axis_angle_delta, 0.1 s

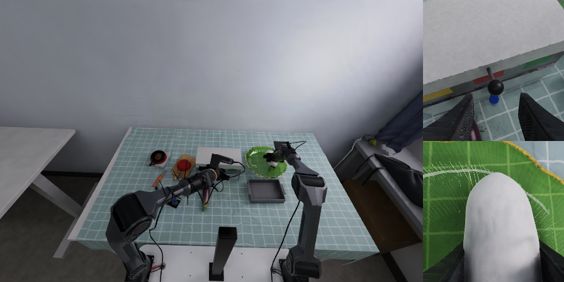R 556 -341 42, 49 -1 -87, -1 -100 1, 50. L 367 5 173, 66 -24 -71, -34 -94 0, 39. Camera -110 38 865, 70 0 -71, 2 -100 2

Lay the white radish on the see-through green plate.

right position: 0.3 0.3 -0.8; rotation: 0.56 -0.72 0.42 0.8; gripper: 4.3
left position: 0.0 0.0 0.0; gripper: 3.8
